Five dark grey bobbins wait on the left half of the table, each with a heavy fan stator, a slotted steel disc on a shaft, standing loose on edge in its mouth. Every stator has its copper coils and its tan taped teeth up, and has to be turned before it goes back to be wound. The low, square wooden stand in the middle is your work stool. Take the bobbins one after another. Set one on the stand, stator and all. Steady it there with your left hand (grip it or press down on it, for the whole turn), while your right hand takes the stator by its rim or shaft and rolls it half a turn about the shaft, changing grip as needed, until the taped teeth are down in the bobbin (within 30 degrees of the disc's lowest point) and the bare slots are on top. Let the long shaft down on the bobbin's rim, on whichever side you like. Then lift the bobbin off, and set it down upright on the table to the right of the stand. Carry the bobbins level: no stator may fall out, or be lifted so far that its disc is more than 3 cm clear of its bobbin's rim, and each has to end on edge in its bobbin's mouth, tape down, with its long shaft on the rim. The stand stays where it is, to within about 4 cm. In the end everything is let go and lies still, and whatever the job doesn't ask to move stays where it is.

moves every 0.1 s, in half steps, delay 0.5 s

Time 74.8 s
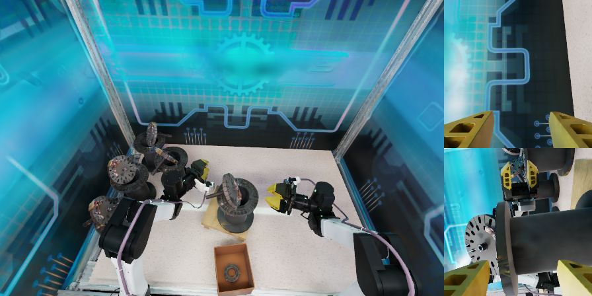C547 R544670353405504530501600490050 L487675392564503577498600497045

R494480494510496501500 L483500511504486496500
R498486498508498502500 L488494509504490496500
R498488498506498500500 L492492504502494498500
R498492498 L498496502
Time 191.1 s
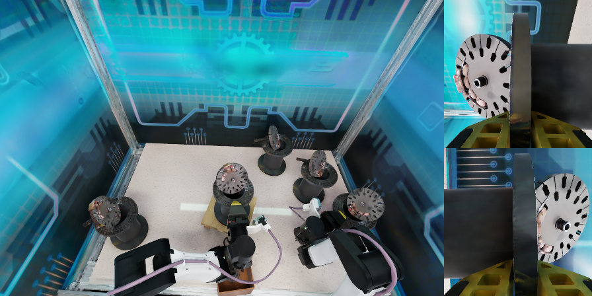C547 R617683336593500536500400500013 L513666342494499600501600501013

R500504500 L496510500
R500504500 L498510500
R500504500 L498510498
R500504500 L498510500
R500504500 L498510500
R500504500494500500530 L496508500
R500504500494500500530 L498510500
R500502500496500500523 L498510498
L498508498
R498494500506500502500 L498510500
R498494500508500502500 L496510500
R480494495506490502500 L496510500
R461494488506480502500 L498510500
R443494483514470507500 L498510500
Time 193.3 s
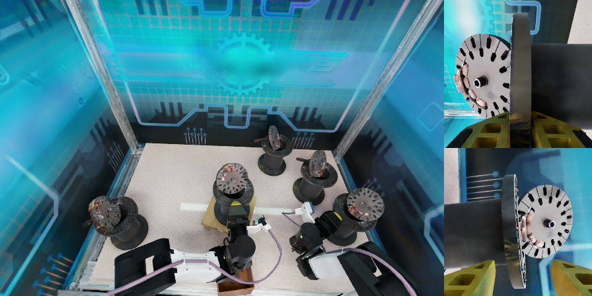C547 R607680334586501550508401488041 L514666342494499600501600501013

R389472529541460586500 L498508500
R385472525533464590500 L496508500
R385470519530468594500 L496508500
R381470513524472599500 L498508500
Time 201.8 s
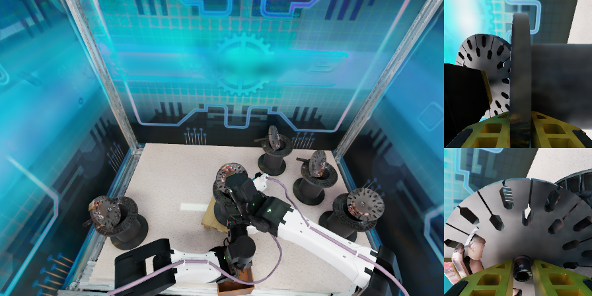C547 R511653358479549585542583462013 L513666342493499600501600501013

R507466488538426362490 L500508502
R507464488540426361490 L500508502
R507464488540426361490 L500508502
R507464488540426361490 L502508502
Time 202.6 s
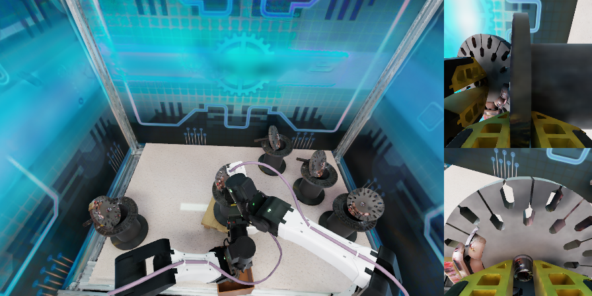C547 R511654357480551584593483533014 L513666341492499600501600501013

R505466488527456416490 L502508502
R503474490519472447490 L502508502
R504482492514484471490 L502508502
R502490494509494487490 L502504502
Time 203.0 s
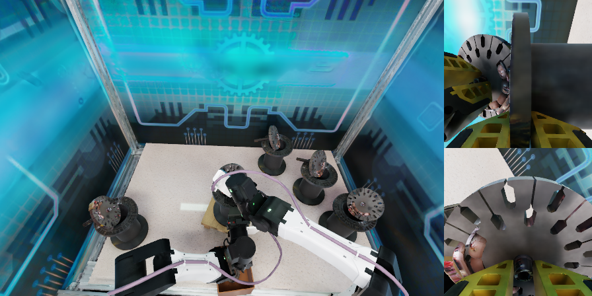C547 R512654357480550584546429553014 L513666341492499600501600501013

R502494496508498496490 L502502502
R500498494 L502498502
R500500494 L502496502
R500500494 L502496502
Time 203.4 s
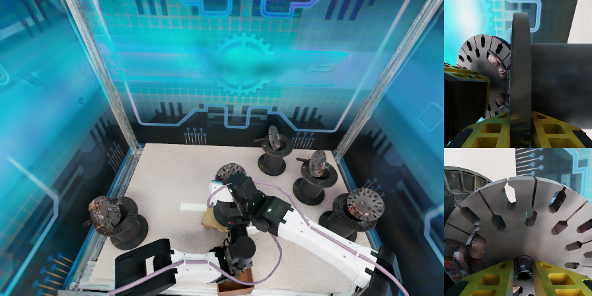C547 R512654357480550584503414551014 L513666341492499600501600501013

R500500494 L502496502
R500500494 L502496502
R500500494 L502496502
R500498494 L502496502
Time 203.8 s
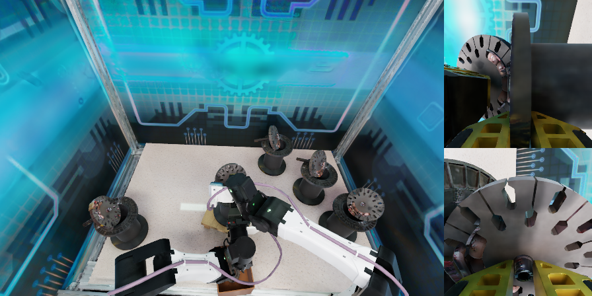C547 R512654358480549585497413549014 L513666341492499600501600501013

R500500494 L502496502
R500498494 L502496502
R500500494 L502496502
R500500494 L502496502
R500498494 L502496502
R500500494 L502496502
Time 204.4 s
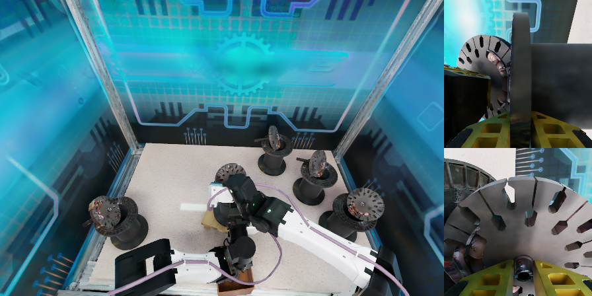C547 R512654358480548585497413549014 L513666341492499600501600501013

R500500494 L502496502
L502496502
L502496502
L502496502
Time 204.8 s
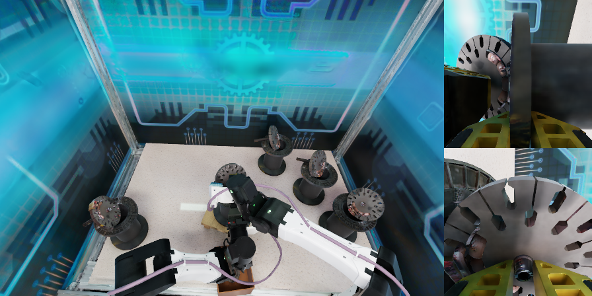C547 R512654358480548585497413548014 L513666341492499600501600501013

L502496502
L502496502
R502500498498500500514 L502496502
R502500498498500500513 L502496502
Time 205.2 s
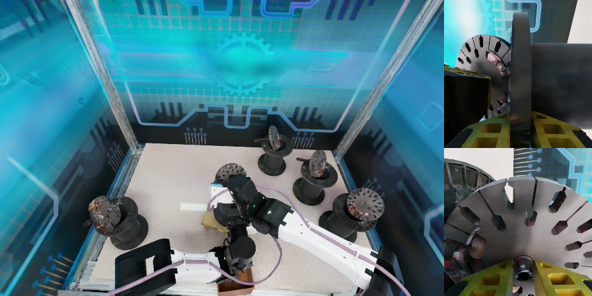C547 R512654357480547586498412548014 L513666341492499600501600501013

R502500498498500500511 L502496502
R500494498 L502496502
R500494498 L502496502
R500494498 L502496502
R505482480 L502496502
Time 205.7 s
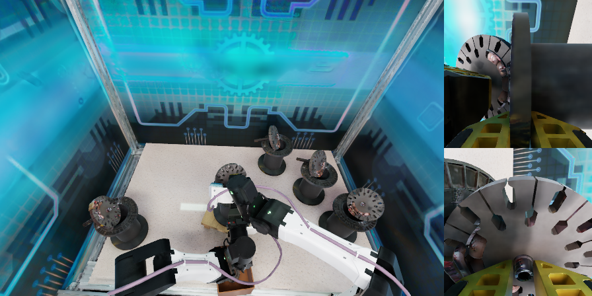C547 R512654357480547586498412547019 L513666341492499600501600501013

R510470461 L502496502
R508456437504500502500 L502496502498502502530
R509444419508500502500 L502496502498502502530
R510450427510500501500 L506494504498504500522
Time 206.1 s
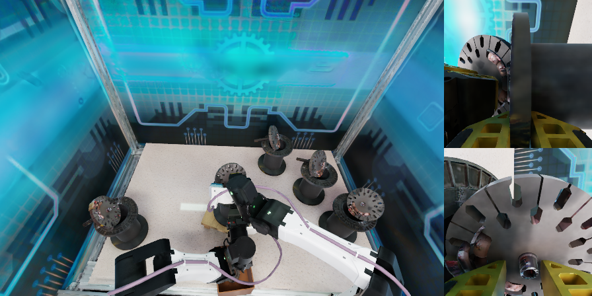C547 R513655357480547586498412548025 L513666341492499600501600501013

R517466447508504500500 L520478505501512490500
R521486475504506496500 L524472505503514486500
R517500489502506496500 L524472505503514486500
R514500493 L523472485503518488500
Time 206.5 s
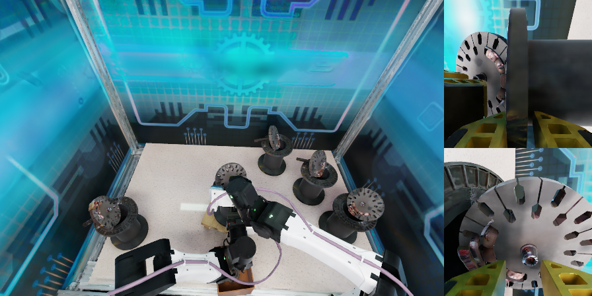C547 R512652352480547586498412547025 L511667341489500599497600500030

R510500493 L522472463503522488500
R508496494 L498478440503518490500
R506496494 L474490425502512492500
R506496494 L419506445502496494505
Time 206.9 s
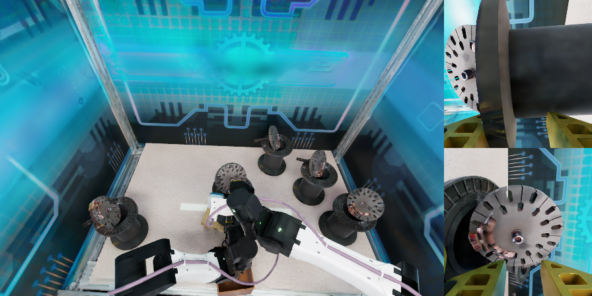C547 R512646345480543588499410544025 L510669341488501599494600498041

R504494494 L372512470502480494505
R504496498 L335518490502466494500
L320518503503458490500
R495508490504500500506 L316520511505452490500
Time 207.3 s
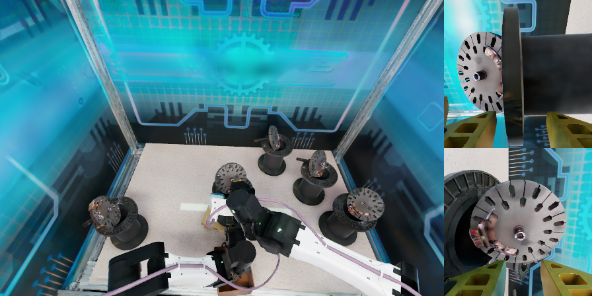C547 R513647345481543588498410544025 L511667337495501600496600499041

R489514481510502499506 L318528511506450494500
R476524459522504501510 L320530511506448494505
R463520448534506504507 L322526511508446494505
R461524444545510509511 L332522508508444494505
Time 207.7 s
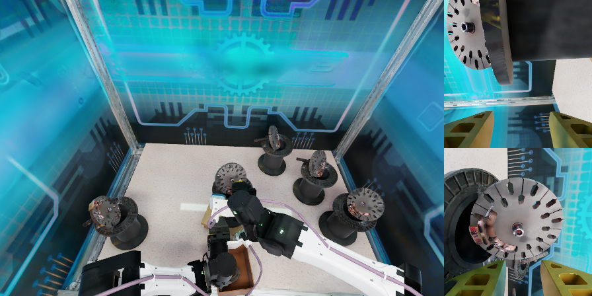C547 R514646344481543588499410543025 L494670332489501599496600498045

R463522450551516511508 L344520503508446494500
R468518470549522515509 L372520498506452496500
R469516486547526515505 L389520495502456498500
R472522504539526514506 L421514493502468498500
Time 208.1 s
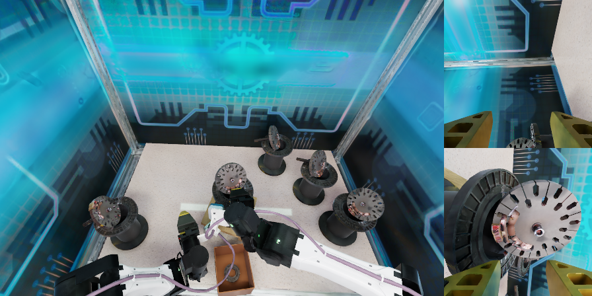C547 R513653338483541589493409541035 L464675335463500593497600498049

R481524509533522510500 L441512489500476500500
R487512515527518510500 L469510490500488500500
R489504515523514511500 L483510491
R493498516517510509500 L494508492
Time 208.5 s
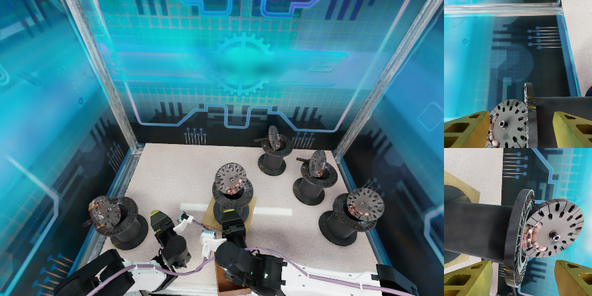C547 R507661327484523596492403522047 L439679337436499577499600500052

R497500516512508505500 L494506492
R499502514508504502500 L494506492
R497508512 L494506492
R497514510 L496506492
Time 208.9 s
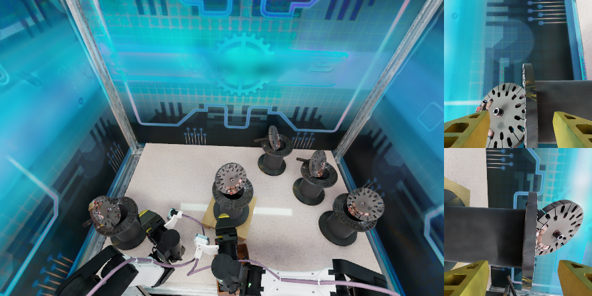C547 R504667328493508599495400507051 L430680337426500568499600499052

R495518510 L498502496
R494520508
R495522510
R496518508
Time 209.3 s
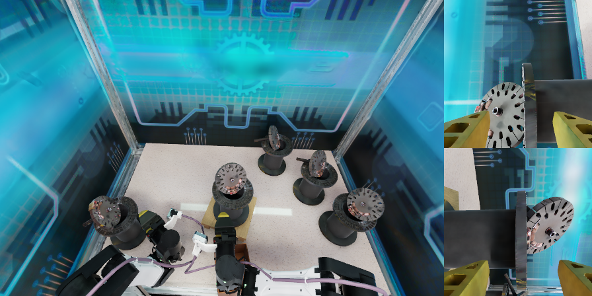C547 R504665329496502600499400502051 L430681336426500568499600499052

R498508508
R500500506
hold
hold
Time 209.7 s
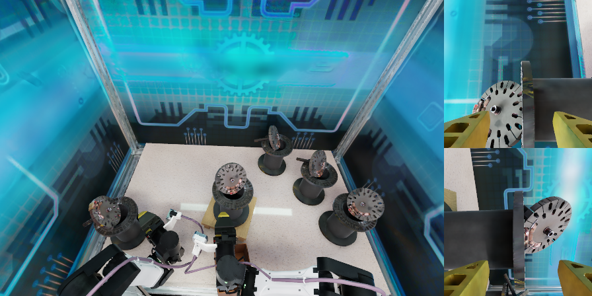C547 R503665329496501600499400501051 L429681336426499567499600500052

R496502500
hold
hold
hold
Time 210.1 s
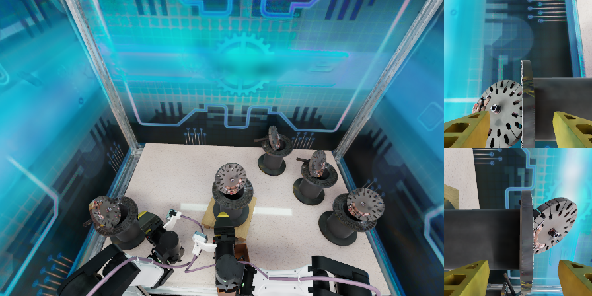C547 R504667330497501600497400501051 L429681336426499567499600500052

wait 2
R503498510500502500500
R509496521500506500500
R520494541500512500500
R525492553500516502500
R521488553500516502500
R515484549500514502500
R508482534500508502495
R503486524500506500495
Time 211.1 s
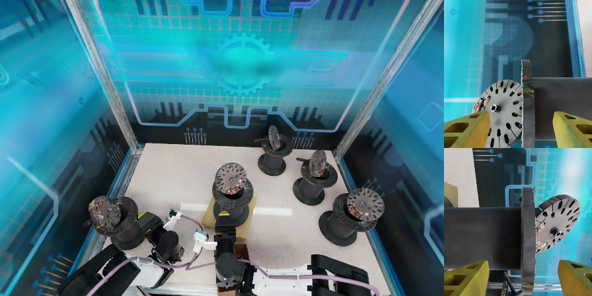C547 R505668332500501600497400501051 L429681336426499567499600500052

R497492514498502498495
R493492510
R493490510
R495490510
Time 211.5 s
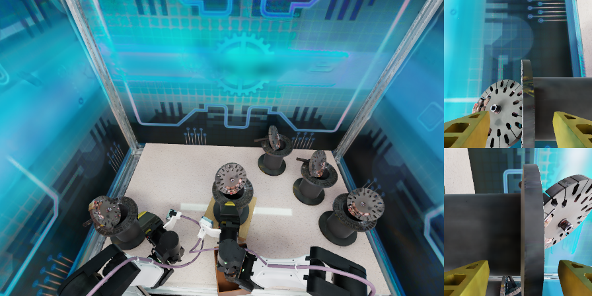C547 R510667340509501600498400501051 L429681336426499567499600500052

R494490508
R494490508
R494490508
R494490508
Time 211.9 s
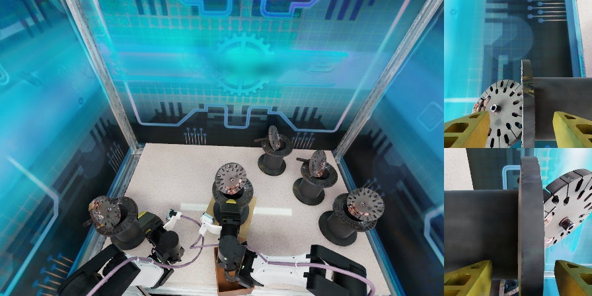C547 R511667342511501599497400501046 L429681336426499567499600500052

R496492508
R498492506
R500492506
R500494504
R500494504
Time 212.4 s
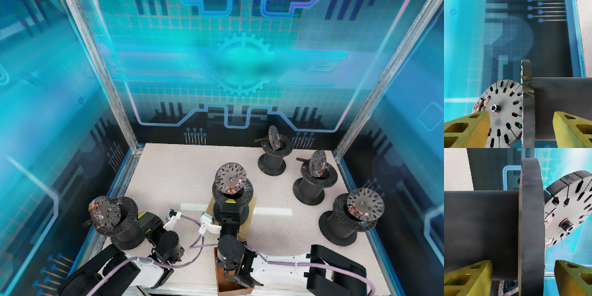C547 R511667342511501599496400502046 L429681336426499567499600500052

R500494502
R500496502
R500496500
R502496500
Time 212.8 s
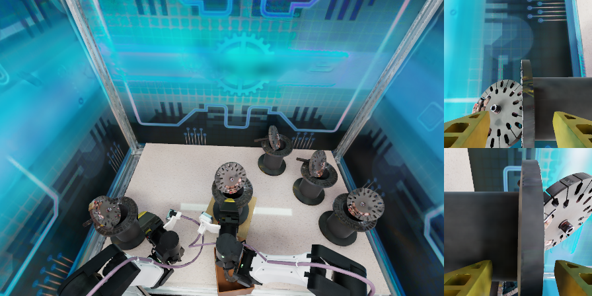C547 R510666343511502599496400502046 L429681336426499567499600500052

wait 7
R500494500502500502476 L490502497500496500500
R500490500502500502476 L482506493500492500500
R502492500502502502466 L465510486500486500500
R500492498500502500478 L451512483502480498500
R500494496500502500488 L443506479504476498500
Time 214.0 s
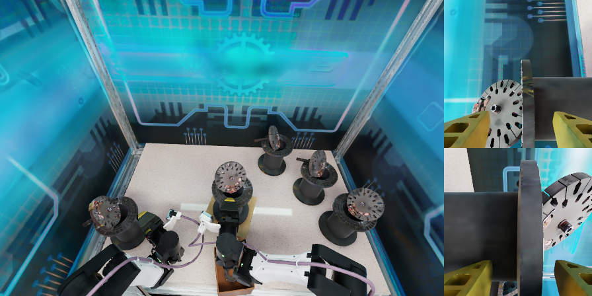C547 R510666343511502599497400502046 L429681336426499567499600500052

R500496494500502498489 L443500479508476496500
R500494494500502496489 L449496481510478493500
R500494496 L457494483510482493500
R500488496 L469492488512488493493
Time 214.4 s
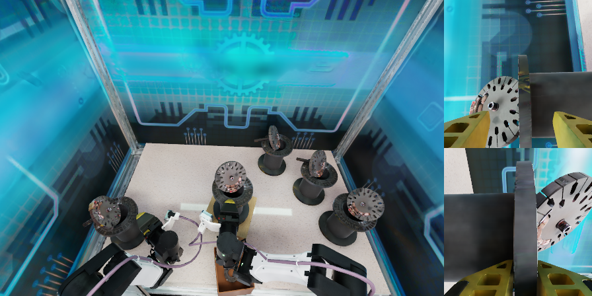C547 R510666344511501599498400501013 L426683335423500564497600497052

R500482496 L477492491512492495493
R500472496 L486494495510496495494
R500464494 L490494497510496495500
R502456494 L492492498510496495500
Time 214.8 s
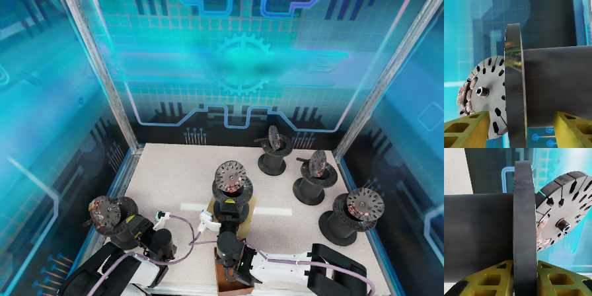C547 R510666344511501599499400501013 L417684332416500554497600495052

R504446494 L492492498508496496500
R506444492 L492492498508496496500
R508442492 L492492498508496496500
R509444489504500506490 L494492498508498496500
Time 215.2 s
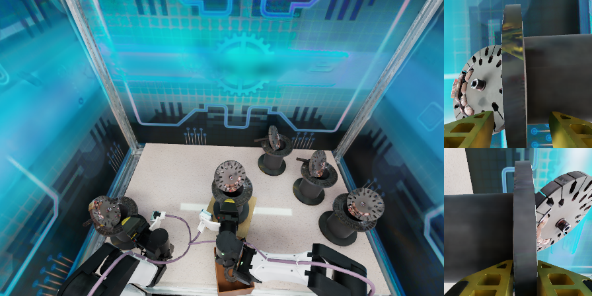C547 R510665344511502599497400502013 L415684330414500550498600496045

R511446489504500508490 L496494500508498496500
R511446487504502508490 L500496502506500498500
R511446487506502508490
R511448487506502508490 L502498504
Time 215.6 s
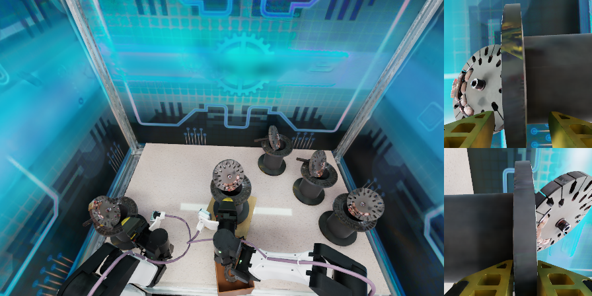C547 R509665345510503599495400503013 L414684330413500550498600496044

R511448487506502508490 L502498504
R511448487506502508490 L502498504
R511452489507504512490
R512456491509504515490
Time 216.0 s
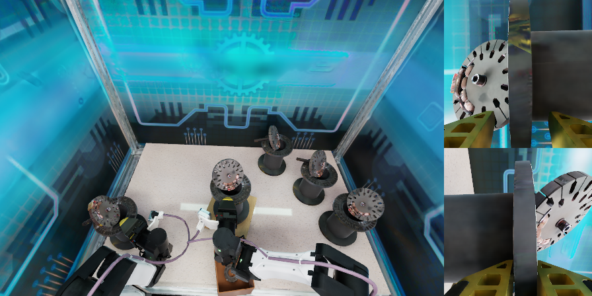C547 R509664345510504599494400504013 L413683330413500549499600499044

R508458494509504521490
R506460494510504525490
R504462494510502527490
R502464496510502527490
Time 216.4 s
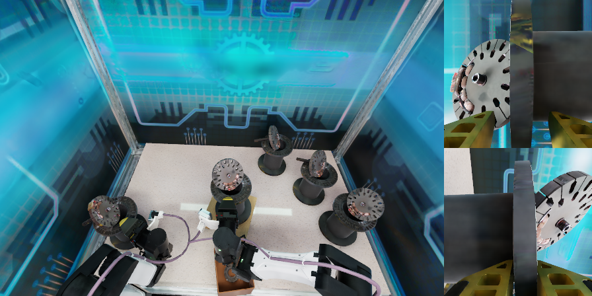C547 R509664345509504599488401505013 L413683330412500548500600500044

R500470498510500525490
R496476500507498524490
R494482502507498520490
R494486502505498514490
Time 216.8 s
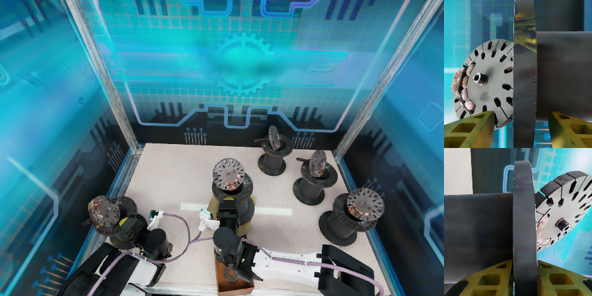C547 R510662344511504599485401506013 L413683330412499548500600501044

R494488502505498510490
R494490502502498506490
R494492502502498506490
R494492502
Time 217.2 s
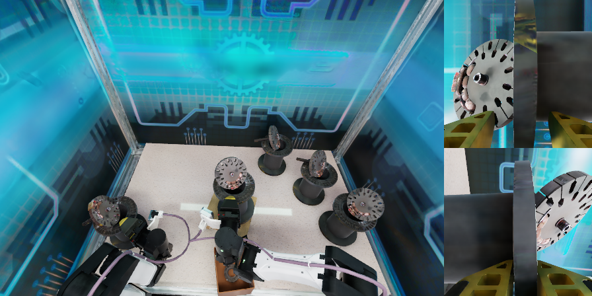C547 R511660344512503599491401504013 L413683330412499548500600501044

R494492502
R494492502
R494492500
R494496500
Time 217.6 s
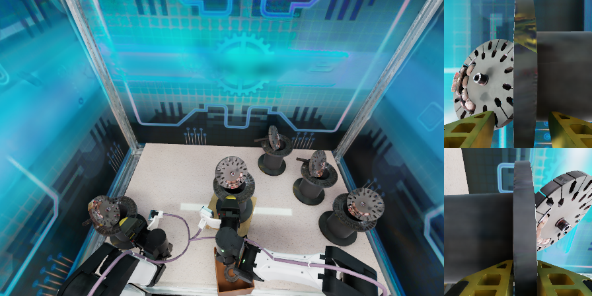C547 R511659344512502599494400503013 L413683330412499548500600501044

R496498500
hold
hold
R514496501502500502490 L500502500498500500476
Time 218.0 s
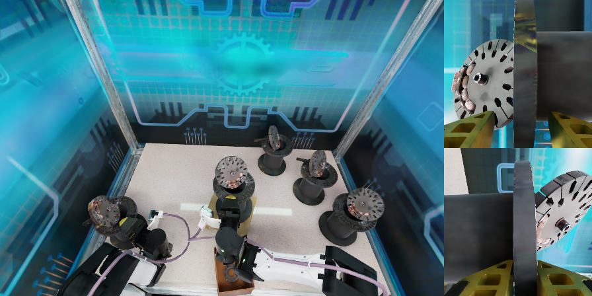C547 R511659344512502599495400503013 L413683330412499548500600501044

R534494502502504502490 L500502500498500500476
R568492504502510502490 L500502500498500500467
R603490506500514500490 L500498500502500500479
R641496510500522498490 L500498500502500500488
R667504514498532496490 L500498500500500500488
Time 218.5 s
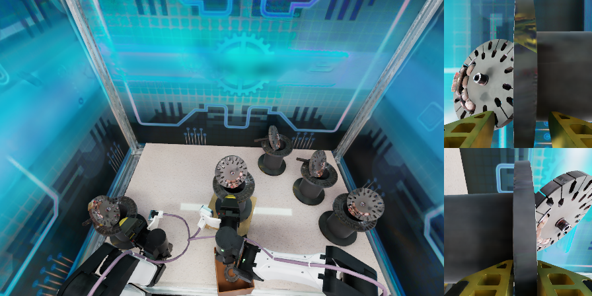C547 R511658344512502599495400503013 L413683330412499548500600500038

R675524516498538494490 L500496500500500500488
R671542514496540492490 L500494500
R657568513491540488490 L500490500
R647586513491540488490 L502484500
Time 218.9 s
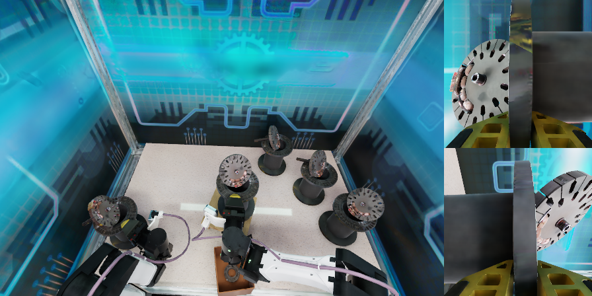C547 R517655343513501599498400501013 L413683330412500548500600500013

R615600511491532488490 L502474500
R591608509491524490490 L500466500
R556604507494516492490 L500458500
R531606510491510490490 L500452500506496498490
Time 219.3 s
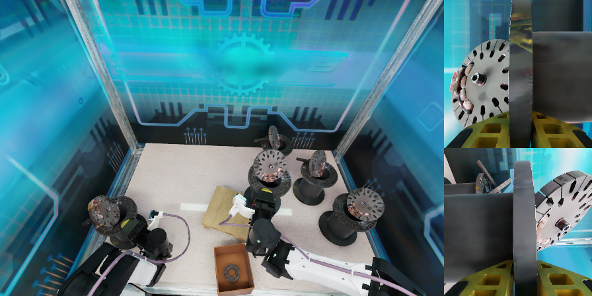C547 R544652346532500595502400499013 L413683330412500548500600500013

R513604509489504489490 L500452500510494495490
R508598506487500487490 L500452502514492495490
R510586503487500487490 L500454502518490493490
R514578499487500487490 L500456502521490491490
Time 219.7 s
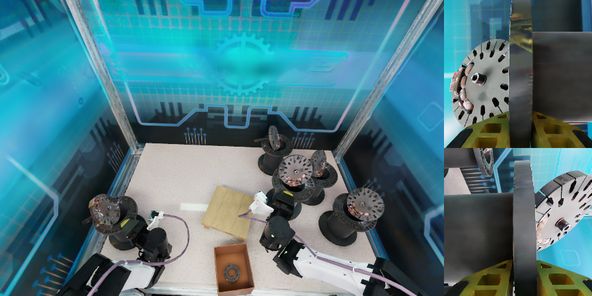C547 R562660347550500587502400499013 L413682330414500551498600496013

R514576499485500485490 L498458500523490491490
R516580497485500483490 L498460498523490491490
R516584497483500481490 L498460498525490490490
R516586497481500479490 L498460498525490490490
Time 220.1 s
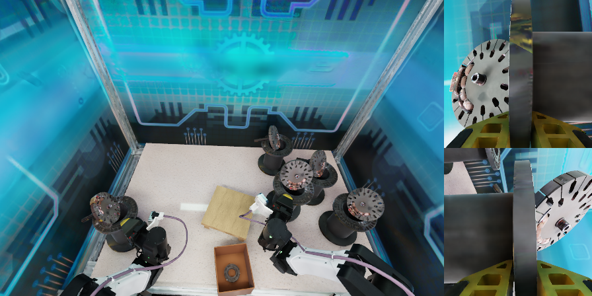C547 R563668349553499585504400497013 L413681330415501553496599490013

R518584495479498479490 L498460498525490490490
R518580495479498479490 L498462498525490490490
R518578495481498479490 L498464496525490490490
R516580495481498479490 L498470494523492491490
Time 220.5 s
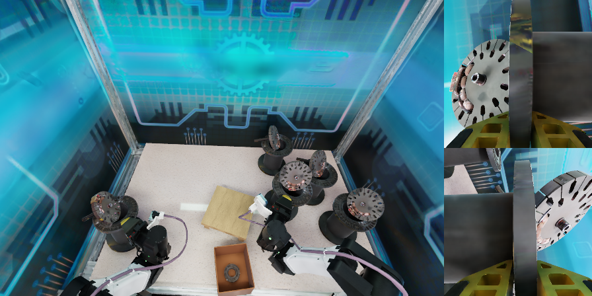C547 R563670349553498585507400494013 L414681330415502553495599489013

R516580495481498479490 L498480494519494491490
R518576493479498477490 L498488498514498493490
R518568493481498479490 L502494504508502496490
R518562493483498481490 L504500508504506498490
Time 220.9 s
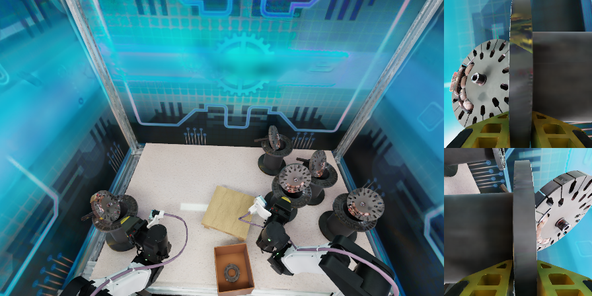C547 R563673349553499585507400494013 L414679331414501552495599490013

R518560493483498481490 L507504510502508498490
R520560493483498481490 L505504510500508500490
R520558493483498481490 L505506510498508500490
R518552493483498483490 L505506510496506500490
